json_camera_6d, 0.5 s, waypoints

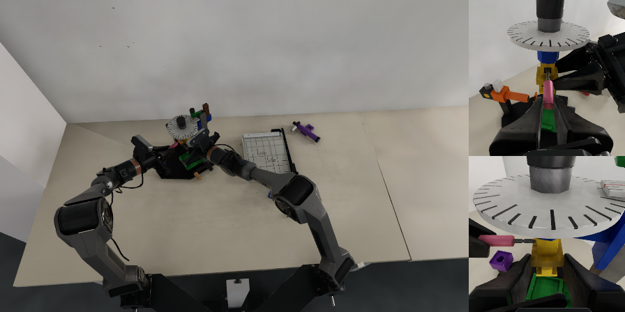R -163 -50 1025, -69 -34 64, 67 -64 38, 38. L -232 -21 989, 63 -39 67, 75 55 -37, 12. Camera 992, 0 -53 -85
{"right": {"position": [-0.163, -0.050, 1.025], "rotation": [-0.276, -0.692, -0.667, 0.668, -0.637, 0.385], "gripper": 0.038}, "left": {"position": [-0.232, -0.021, 0.989], "rotation": [0.226, -0.735, -0.639, 0.745, 0.553, -0.372], "gripper": 0.012}}

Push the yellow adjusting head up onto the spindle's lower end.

{"right": {"position": [-0.163, -0.054, 1.022], "rotation": [-0.269, -0.692, -0.670, 0.671, -0.634, 0.385], "gripper": 0.000}, "left": {"position": [-0.222, -0.029, 0.993], "rotation": [0.226, -0.733, -0.642, 0.744, 0.555, -0.372], "gripper": 0.000}}
